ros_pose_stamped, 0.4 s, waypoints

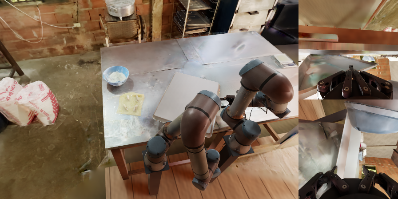R 315 -292 107, 42 83 -37, 17 33 93, 88. L 120 26 72, 98 10 -14, -10 99 0, 1. Camera -418 432 1167, 63 -12 -76, -19 -98 0
right_pose: {position: {x: 0.3145, y: -0.2919, z: 0.1071}, orientation: {x: 0.193, y: 0.805, z: 0.545, w: 0.131}}
right_gripper: {position: 0.0876}
left_pose: {position: {x: 0.1203, y: 0.0255, z: 0.0724}, orientation: {x: -0.038, y: 0.755, z: 0.034, w: 0.654}}
left_gripper: {position: 0.0005}

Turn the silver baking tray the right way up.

right_pose: {position: {x: 0.3168, y: -0.2875, z: 0.0747}, orientation: {x: 0.193, y: 0.805, z: 0.546, w: 0.131}}
left_gripper: {position: 0.0000}
